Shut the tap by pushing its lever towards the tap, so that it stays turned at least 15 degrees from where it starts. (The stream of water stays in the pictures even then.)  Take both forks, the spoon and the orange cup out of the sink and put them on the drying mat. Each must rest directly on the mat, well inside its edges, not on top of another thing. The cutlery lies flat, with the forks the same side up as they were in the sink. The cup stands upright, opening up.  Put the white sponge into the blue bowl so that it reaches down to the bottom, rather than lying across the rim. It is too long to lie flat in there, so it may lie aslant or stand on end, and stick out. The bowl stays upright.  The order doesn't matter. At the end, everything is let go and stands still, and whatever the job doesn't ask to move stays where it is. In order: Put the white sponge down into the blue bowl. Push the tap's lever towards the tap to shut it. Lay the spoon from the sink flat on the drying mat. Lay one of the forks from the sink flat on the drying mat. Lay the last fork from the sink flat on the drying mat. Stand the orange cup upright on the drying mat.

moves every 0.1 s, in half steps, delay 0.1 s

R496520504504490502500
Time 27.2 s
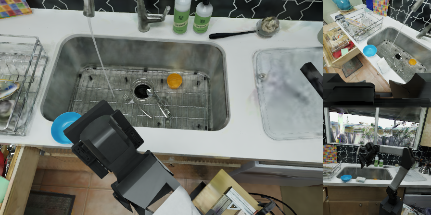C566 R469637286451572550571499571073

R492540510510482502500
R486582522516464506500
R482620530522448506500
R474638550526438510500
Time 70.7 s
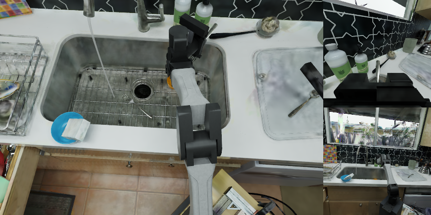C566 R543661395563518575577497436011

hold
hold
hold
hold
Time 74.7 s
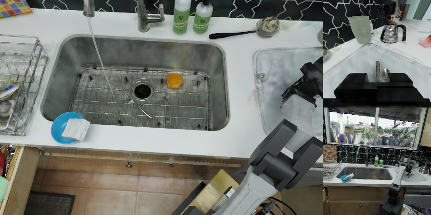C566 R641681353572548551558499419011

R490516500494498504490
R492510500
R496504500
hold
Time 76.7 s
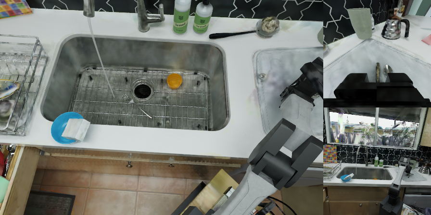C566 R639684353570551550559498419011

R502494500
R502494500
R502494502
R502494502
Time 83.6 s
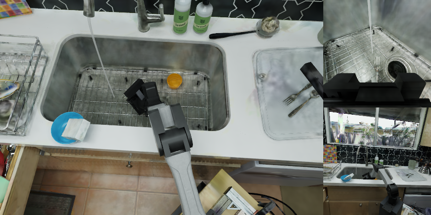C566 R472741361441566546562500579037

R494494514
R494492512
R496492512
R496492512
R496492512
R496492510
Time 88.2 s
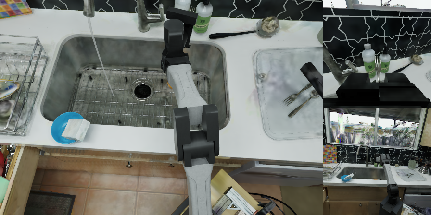C566 R529656403539521590592501460008

R616544461486560498493
R594534465490548498493
R566520470492534498493
R546510478494522498493
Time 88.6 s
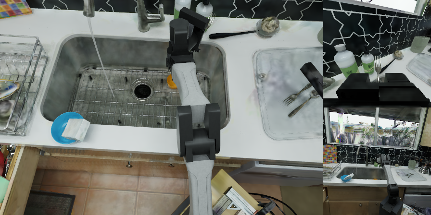C566 R541660400557523579581499441008

R536508484494516498493
R530508486492512498493
R528508488492510498493
R528510488492510498493
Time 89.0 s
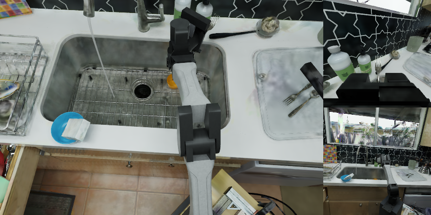C566 R542660399560522577579499439008

R524514490492508498493
R520514492494506498493
R510512494
R502504498
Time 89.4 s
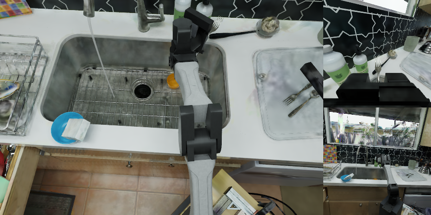C566 R546661398563524574576497435008

R496498500
R494498500
R494498500
R494500500
R494498500
R496498500
hold
R526500502500500502493
R554502502500502504493
R604504505500506506493
R650506505500508506493
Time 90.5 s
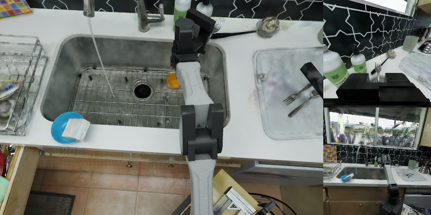C566 R551662398564525573575497434008

R680510497498510508493
R686518491498508508493
R674530481494504510493
R658536477492502512493
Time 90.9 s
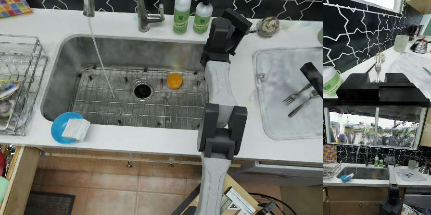C566 R584663394572526565567499426008

R646540469492500512493
R644540461492500514493
R644536447494500514493
R648532439496500514493
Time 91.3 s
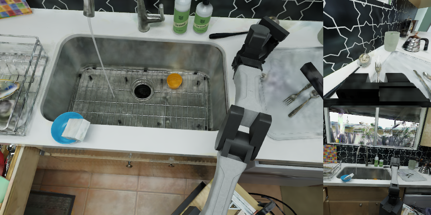C566 R610669386573533560563500423008

R644528431500500514493
R640524427500502512493
R598532439496498514493
R560542450490496516493
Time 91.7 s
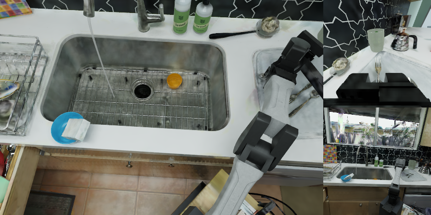C566 R636672371576537554557503418008

R508554468482492520493
R474564480476490524493
R458560488476488522493
R462556486478490520493
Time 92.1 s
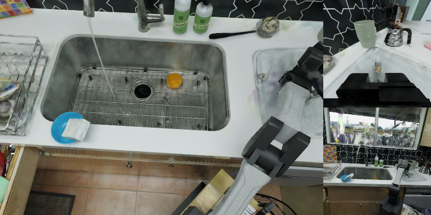C566 R639679364572548549556500417008

R470538494484492516493
R476526502490494510493
R480516508496494508493
R482512510498494506493
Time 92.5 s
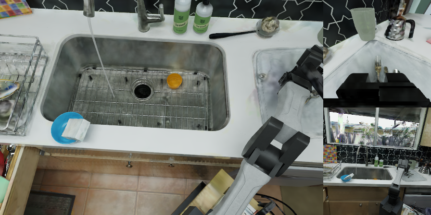C566 R637682362570554547557498418008

R482512510498494506493
R484510510498494506493
R486508510498494504493
R488506508
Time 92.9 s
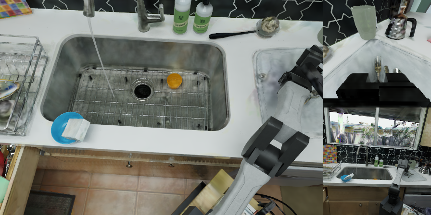C566 R636683363568556547558498419008

R492504504
hold
hold
R506500498
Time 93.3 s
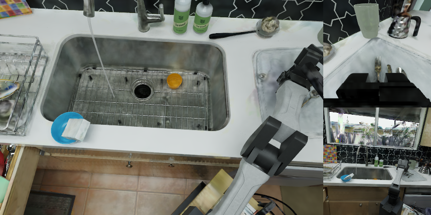C566 R635684364567556549560498420008

R504500498
R504500498
R504500498
R504500498
R504500498
R504500498
R504500498
R504500500502500500516
R502500500502500500516
R500500500502500500515
hold
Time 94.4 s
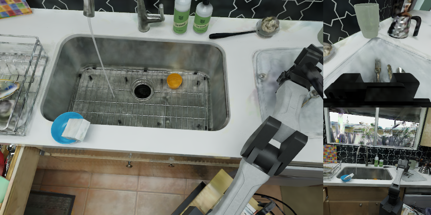C566 R635684364567556549560498420025

hold
hold
hold
R502494502
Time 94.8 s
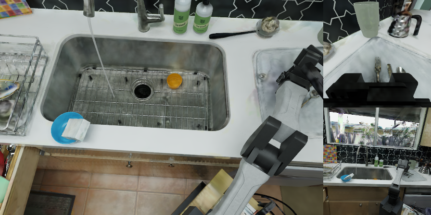C566 R634685363566557548560498420023

R522442532524500484500
R540394560546500470500
R516402570542496472500
R482426568530492480500
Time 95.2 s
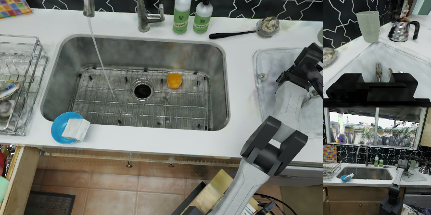C566 R638678369571545555560503420023

R434456572516486490500
R390474587510480494500
R355480597506474496500
R341486597504472498500
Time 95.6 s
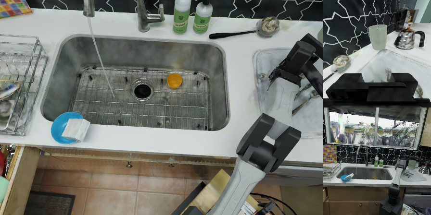C566 R625674380567538564567506426023

R342486585502472500500
R350482575502474500500
R354484565502476500500
R350482559502476500500
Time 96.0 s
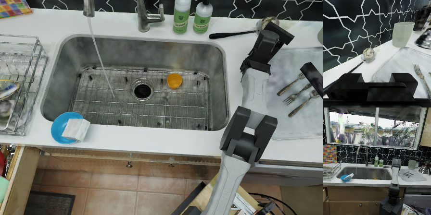C566 R599674394556538574578506438023

R344482555502474500500
R338482551502474500500
R336490533498472500500
R336496515494472498500
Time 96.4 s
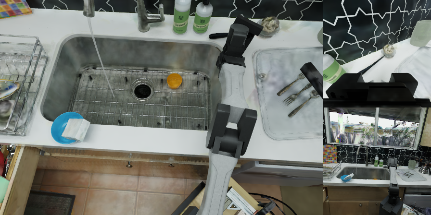C566 R572675403544538581587506451023

R344514477484468498513
R352508451478466494513
R362482435478464490507
R368460435482464486500
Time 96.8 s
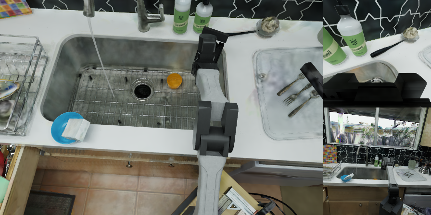C566 R547692394529555578594499466037

R370468437482462484500
R370492435480460484500
R380536445478458482500
R392572451478458480500
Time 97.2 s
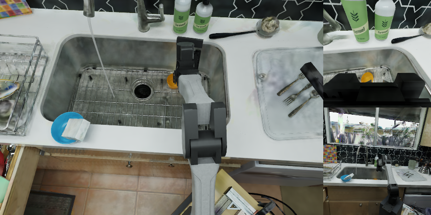C566 R525696384517563576598490486036

R418594480486458482500
R438618502492460484500
R464628516496464488500
R476620520496470490500
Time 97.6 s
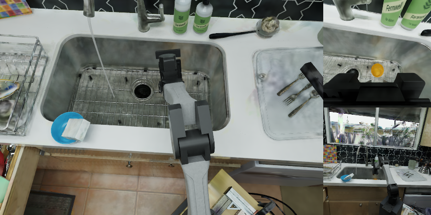C566 R513713380506568573599484506036

R486566534504476494500
R488514550514482496500
R492474554518486498500
R496466546518492498500
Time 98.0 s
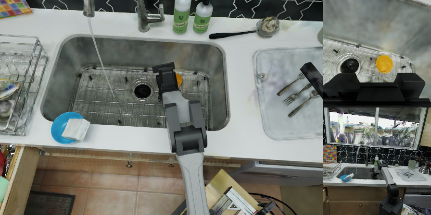C566 R511726380501570571597483516036

R500474532512494498500
R504484522508496498500
R504488516
R506490516
